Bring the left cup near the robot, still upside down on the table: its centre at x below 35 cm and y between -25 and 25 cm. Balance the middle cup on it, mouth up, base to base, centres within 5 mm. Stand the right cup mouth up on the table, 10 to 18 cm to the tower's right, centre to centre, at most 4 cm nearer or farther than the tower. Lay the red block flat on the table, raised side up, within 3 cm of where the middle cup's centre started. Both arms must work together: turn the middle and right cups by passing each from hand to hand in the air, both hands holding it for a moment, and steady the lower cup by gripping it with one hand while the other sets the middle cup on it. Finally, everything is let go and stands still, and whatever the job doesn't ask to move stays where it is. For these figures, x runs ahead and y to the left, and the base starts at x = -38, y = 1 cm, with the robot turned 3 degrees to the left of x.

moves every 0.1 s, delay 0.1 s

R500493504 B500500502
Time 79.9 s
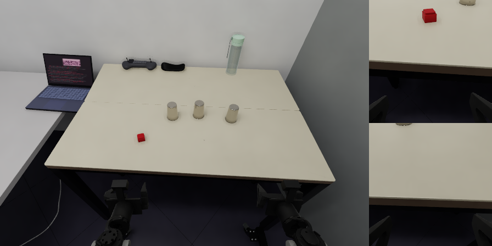C547 R579659321502540592600500497089e571644163 L454659322500538592600498501089e461643163 E500547

R500489507497499500500
R498479522496499500500
R495472536495499500500
R493476542496499500500
R492482541497499500500
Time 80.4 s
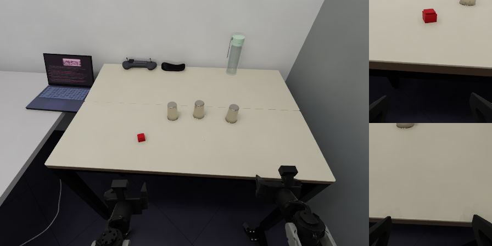C547 R578652329501547589600500498089e572648174 L454659322500538592600498501089e461643163 E500547

R493490538497499500500
R496497525e507507532
R496497525497499499500e507505532
R495499529495499499500
R494494537495499500500
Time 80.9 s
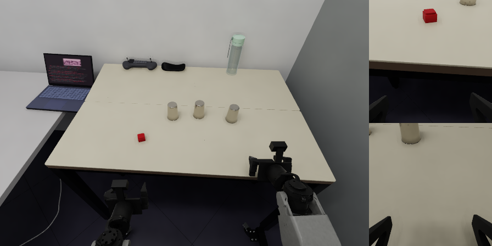C547 R574648344500551586600500500089e573653194 L454659322500538592600498501089e461643163 E500547

R495491528
R494493527498500500500
R493499529495500500500
R491498536494498500500e580487552
R502495530496499497500e574486545
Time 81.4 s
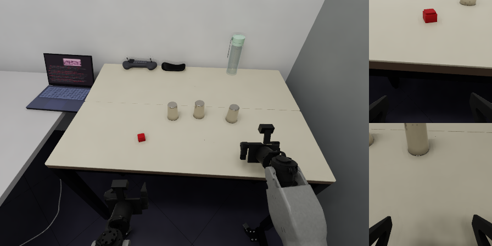C547 R567646358497555583600503501089e577653212 L454659322500538592600498501089e461643163 E500547

R506494536495500496500e568481554
R500494542494499497500e557478561
R498491546495499498500e543476563
R503490537497500498500e531480548
R502490537497500499500e520481546
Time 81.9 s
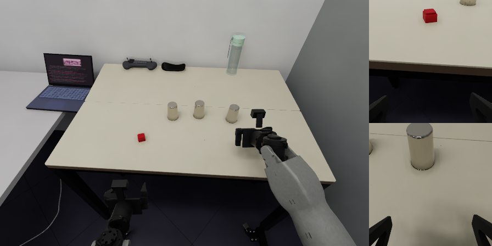C547 R565643372497561579600501503089e599647232 L454659322500538592600498501089e461643163 E500547

R498491537496499499500
R498491538496500499500
R499491527e512481534
R498493524498499500500e512482529
R503496523497500499500
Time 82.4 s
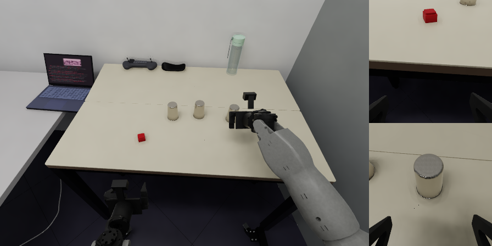C547 R560640387495566575600501505089e604638252 L454659322500538592600498501089e461643163 E500547

R505498524497501498500
R499495520498500500500e509482524
R495497514e514481521
R503496512499500499500
R513495513499502498500
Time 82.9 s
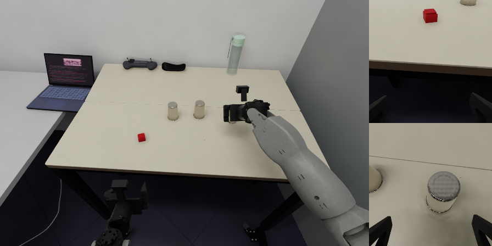C547 R557639395494569572600501507089e607631263 L454659322500538592600498501089e461643163 E500547

R505500509e513485513
R501501508e517483513
R505498509
R512494512500502499500
R505498507e512485510
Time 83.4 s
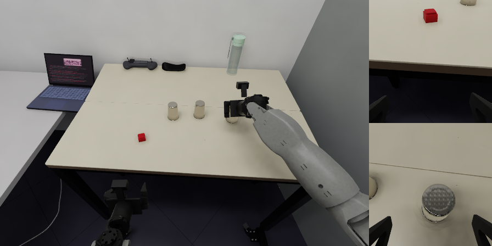C547 R559638400495570572600500506089e610626268 L454659322500538592600498501089e461643163 E500547

R502501503e512488507
R506500502
R511497503
R506502500
R503502500
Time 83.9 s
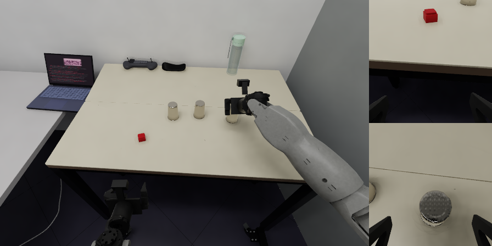C547 R559637401496570572600500506089e613622270 L454659322500538592600498501089e461643163 E500547

R502502500
R502502500
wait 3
R501505499
R501511498
R501517503499500500478
R500520507499500500478e508489507
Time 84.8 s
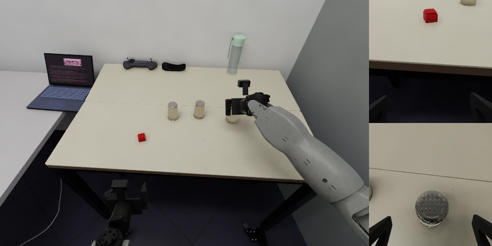C547 R560639402496570572600500505083e614622270 L454659322500538592600498501089e461643163 E500547

R500516509500500500490e510486510
R503503510
R508494513
R502499509
R498505506e503490508
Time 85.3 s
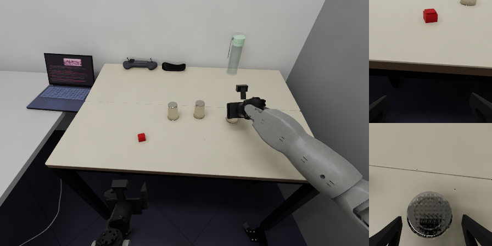C547 R561646405497570571600500505066e616619272 L454659322500538592600498501089e461643163 E500547

R498506505e505489508
R499500507
R503495509
R501498507
R498500503500500501473e502494505
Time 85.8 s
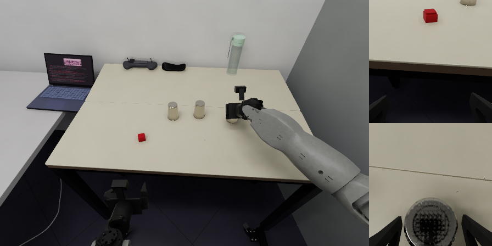C547 R560649407497570571600500505066e617616275 L454659322500538592600498501089e461643163 E500547

R499500502500500500473e503494504
R499497502500500500486
R500496502500500500491
R500497501500500500491
R500496501501500500491
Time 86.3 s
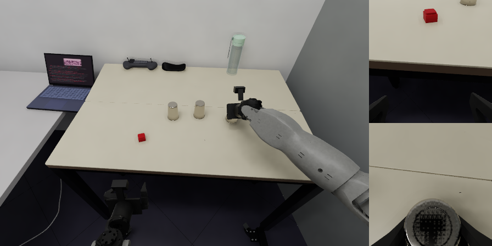C547 R559650407496571571600500506050e617615276 L454659322500538592600498501089e461643163 E500547

R499497501
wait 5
R500495500500500501490 L500495502500501497500
R499490499 L500491505499501495500
R495483497500500506490 L502482511498502490500
R490479495500500511490 L505472518498503485500e497511524
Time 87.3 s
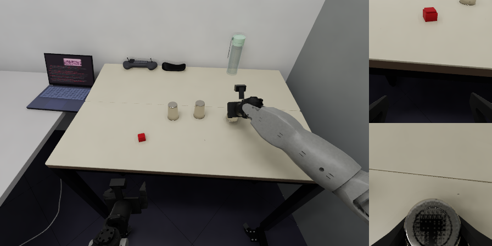C547 R559647407495571571600502505050e617615276 L454658323503541591600493500089e461644165 E500547

R487483491500500515490e509499494 L510469524499503482500e500513533
R483491487499500518490e509502491 L514472527499504483500
R484495486498500519490 L517476529498504483500
R484494487499501519490 L520478530498504481500
R488498491499500511490 L513486520499502488500e495507525
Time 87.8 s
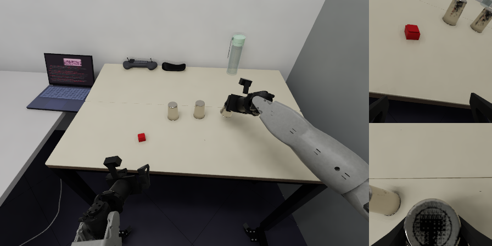C547 R552637404476566571595531504050e620615273 L460647334522542588593463495089e463650181 E500547

R487499490499499512490 L513486519499502489500e489506524
R484494489499500517490 L513488521497504487500
R489496491499500512490 L507491517498502491500
R487499489499499511490 L514482522499501488500e502504528
R483494488499500517490 L519483522497503484500e502503532
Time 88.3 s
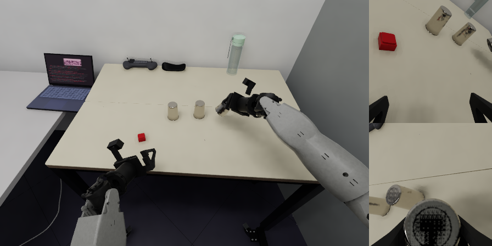C547 R548633401462560571586551503050e620619269 L467640344534539586582443493089e466653195 E500547

R487496491499500512490 L511490516498503490500
R486499490499500512490 L509485521499502490500
R482495489499500517490 L516483523498503484500e505501531
R486496491500500513490 L513490517498502488500e492501520
R485499489499499511490 L512484519499503490500
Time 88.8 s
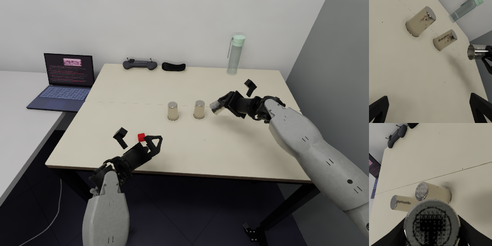C547 R541628397449548571570572502050e618624264 L476635352548533581565424492089e468654208 E500547

R483493489499500516490 L511484523497503487500
R486494491500500513490e488514489 L511490518498502489500e492500520
R485497490499499513490e486516488 L516483519500503488500
R481495488499499517490 L513484522498503486500
R485496490499499512490 L507493518497501490500e495498519
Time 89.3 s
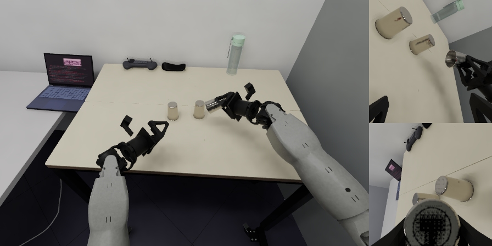C547 R536624394439535571552586502050e614629260 L481628361557525578548412493089e466653219 E500547

R485497490499500512490 L518483519499503488500e491498521
R484492489499501517490 L515482522498504486500
R488492492500500513490 L502494518497501491500
R485498490499499511490 L513486518499502489500e490497518
R485495490499500514490 L518482517499503487500e483497518
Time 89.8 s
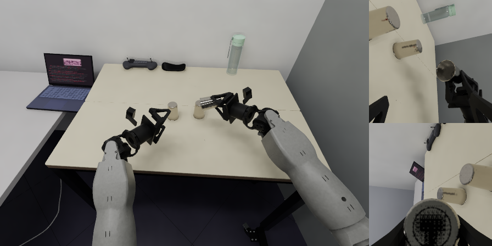C547 R530619390433521571531595501050e609635255 L487622371565515575527404495089e468652230 E500547

R487494491500500513490 L508492517497502491500
R487497491499500511490 L500492517498500493500
R490496493499500510490e480512490 L508489514499502491500e482497513
R492495494500500509490e480512490 L510491512499502492500e473498510
R490497493500499507490 L505496509499502496500
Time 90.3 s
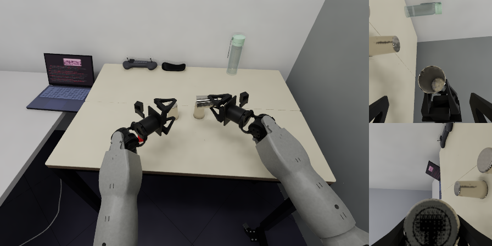C547 R526616388431509572512599500050e603639251 L495617377570505571509400498089e464651236 E500547

R490500493500499505490 L494497510499499497500
R494499495500499504490 L499496506500500497500e477498505
R495498496500500505490 L506495504500501496500e474497504
R496497497500500505490e484508493 L503498505499501498500
R494498496500500505490e482508492 L494497509499499497500
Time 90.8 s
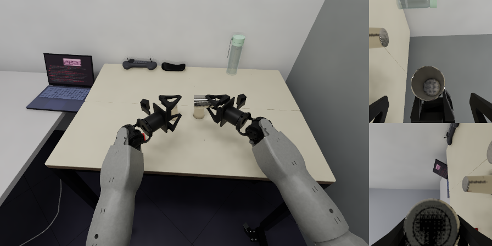C547 R523615386430503571505600500050e598641249 L497615380572501569502400499089e455650239 E500547

R492500495500499504490 L500495506500500497500e486497506
R493502495 L504497502e487498503
R498501497
L493500502
L498501501
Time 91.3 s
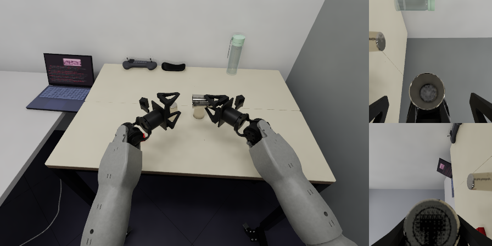C547 R521614386430501571501600500050e594643248 L497614382572499570499400499089e451649241 E500547

hold
hold
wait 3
L506500502500500500487
L512501504500500500487
L522501507500501500493
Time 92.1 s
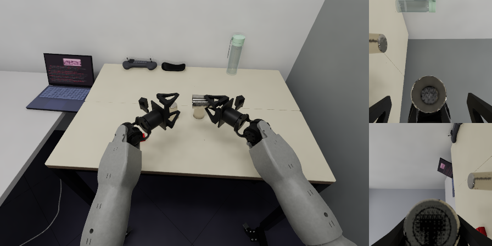C547 R521614385430500571500600500050e594643248 L497615382571500570500400500079e451649241 E500547

L529501509e506497510
Re491503498 L531499508e508497510
Re490503498 L527498507
R498501500 L519498506
R497502499 L519498504
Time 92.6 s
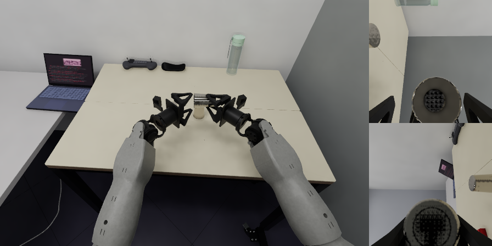C547 R522614385430499571500600501050e592644247 L509616386572500570500400500075e454648245 E500547

L514498501
R503499502 L508499500
R501500501 L503498500
Re494502499
Re494502499 L501499500500500500474
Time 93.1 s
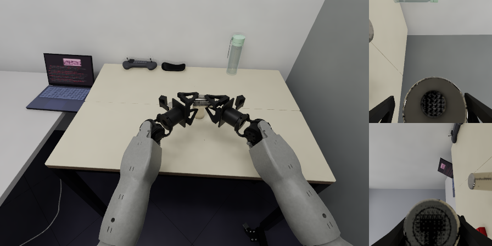C547 R521614385430500571500600501050e592644247 L514616386572500569500400500075e457648246 E500547

L501499500500500500474
L501500500500500500486
R500498500 L501500500500500499493
L501500499500500499493
R499498499 L501500499500500500493
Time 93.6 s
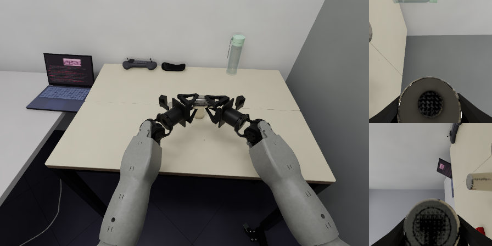C547 R522615385430501571501600500050e591645247 L514615386572500569500400500057e457648246 E500547

hold
hold
R499499499500500500521
R499499499500500500521
R500500500499500500514
R502504501
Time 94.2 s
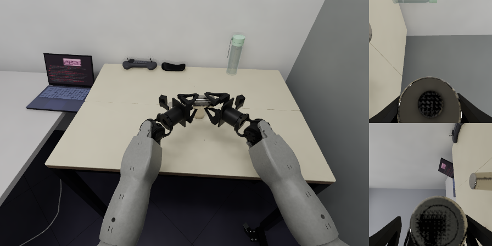C547 R521613385430499571500600501068e590645247 L514615386572500569500400500057e458648246 E500547

R501503501
R501503501
R501502501
R508501499 L497500501
R514500498 L495500500
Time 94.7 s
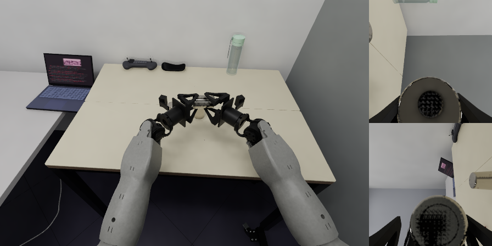C547 R521613385430500571500600500069e591645247 L514615386572500569500400500057e457648246 E500547

R526501496500500500521 L495501499500500502490
R535502495500500500521 L494502499501501503490
R534502496500501499511e509502489 L494501498501501504490
R532503497e505502490 L497503497502502507490
R530502496 L502504496503502509490
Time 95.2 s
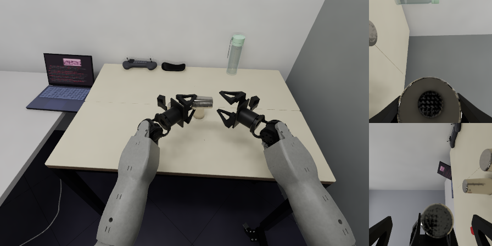C547 R536613384431500572500600500089e597644243 L512616386572502569504400499057e455647246 E500547

R531502495 L504505495503503511490
R524502497 L502501497502502507490e485497504
R529501500e504500495 L501499498503502507490e483496505
R530500498e504500496 L502502498503502510490
R533502498 L504504496504503512490
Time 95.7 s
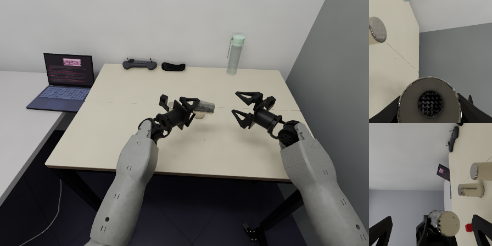C547 R550613382430500572500600501089e601644240 L515620384574511566519402496057e449647247 E500547

R523504498 L503501497503502508490
R529504499 L502501497503502508490
R533501499 L504504496503503511490
R536502499 L504504496503503513490e480493509
R533502499 L506504495504504515490e477491510
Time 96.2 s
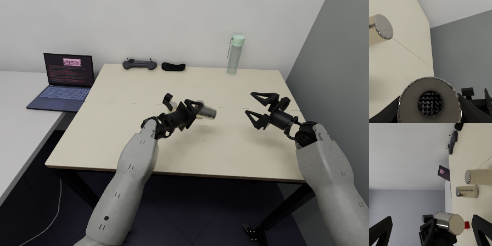C547 R564613381430500571500600500089e606643238 L518623382574522564536407490057e444645249 E500547

R525501499 L505506495505504518490
R512501499 L505506495506504519490
R504502500 L506506494505504518490
R499501499 L508507494505505518490
L507507495505504519490e479486516
